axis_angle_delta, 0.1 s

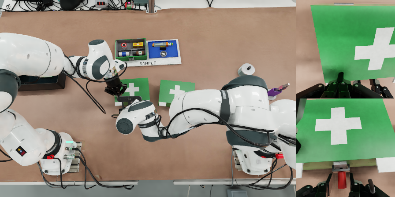R 211 125 35, 50 0 -87, 2 -100 1, 35. L 259 197 88, -37 -16 -91, 10 -99 13, 0. Camera -99 25 1034, 35 1 -94, 0 -100 -1

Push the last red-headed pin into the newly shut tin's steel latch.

right position: -0.1 0.0 0.1; rotation: 0.21 0.32 -0.92 0.4; gripper: 3.6
left position: -1.0 0.8 -1.5; rotation: 0.22 -0.50 -0.84 1.8
